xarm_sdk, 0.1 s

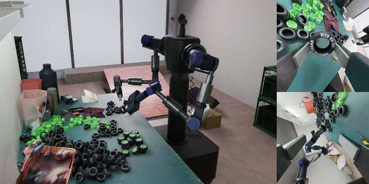R 439 -81 169, 21 96 -21, -26 -15 -96, 75. L 460 114 133, 39 -66 -64, -37 -75 54, 52. Camera 938 1739 885, -32 -88 -34, -94 34 0
right.set_servo_cartesian([438.6, -81.3, 169.1, -102.1, 12.3, -15.1])
right.set_gripper_position(706)
left.set_servo_cartesian([459.8, 114.3, 132.9, 139.9, -32.8, -1.7])
left.set_gripper_position(491)

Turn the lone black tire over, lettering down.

right.set_servo_cartesian([439.2, -36.4, 168.4, -96.0, 13.9, -15.2])
right.set_gripper_position(707)
left.set_servo_cartesian([455.5, 102.2, 145.0, 124.9, -49.4, -7.9])
left.set_gripper_position(392)
